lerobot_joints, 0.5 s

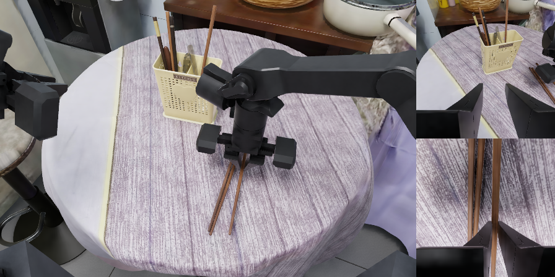R joints -8 121 95 -64 0 63, 250 -65 40, -1 0 -100, -21 -98 0, 5. L joints 29 44 53 -38 0 0, 234 239 267, 74 -45 -50, -52 -86 0, 24. Camera -95 2 550, 63 1 -77, 2 -100 1
{"right_j1.pos": -7.7, "right_j2.pos": 121.2, "right_j3.pos": 94.8, "right_j4.pos": -64.1, "right_j5.pos": -0.2, "right_j6.pos": 63.4, "right_grip.pos": 5, "left_j1.pos": 28.7, "left_j2.pos": 44.3, "left_j3.pos": 52.7, "left_j4.pos": -38.4, "left_j5.pos": 0.5, "left_j6.pos": 0.3, "left_grip.pos": 28}

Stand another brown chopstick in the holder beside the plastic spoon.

{"right_j1.pos": -8.1, "right_j2.pos": 117.4, "right_j3.pos": 99.2, "right_j4.pos": -68.8, "right_j5.pos": 0.2, "right_j6.pos": 61.8, "right_grip.pos": 0, "left_j1.pos": 28.7, "left_j2.pos": 44.3, "left_j3.pos": 52.7, "left_j4.pos": -38.4, "left_j5.pos": 0.5, "left_j6.pos": 0.3, "left_grip.pos": 28}
